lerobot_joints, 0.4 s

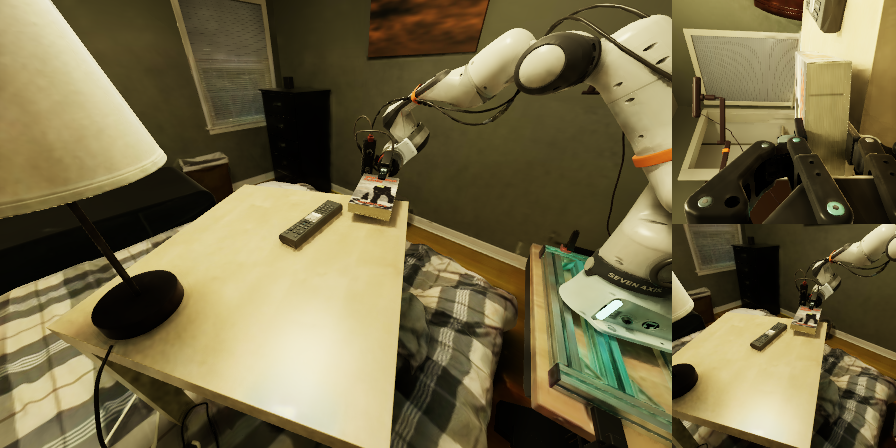R joints -16 45 -3 -89 65 67 127, 575 78 40, -24 97 -2, 6 -1 -100, 32. Camera 317 669 336, 48 -66 -57, -82 -57 -4
{"j1.pos": -16.0, "j2.pos": 44.6, "j3.pos": -3.4, "j4.pos": -88.7, "j5.pos": 65.2, "j6.pos": 67.4, "j7.pos": 127.4, "grip.pos": 36}

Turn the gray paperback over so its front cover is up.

{"j1.pos": -16.1, "j2.pos": 49.4, "j3.pos": -3.3, "j4.pos": -84.6, "j5.pos": 65.3, "j6.pos": 65.8, "j7.pos": 129.9, "grip.pos": 0}
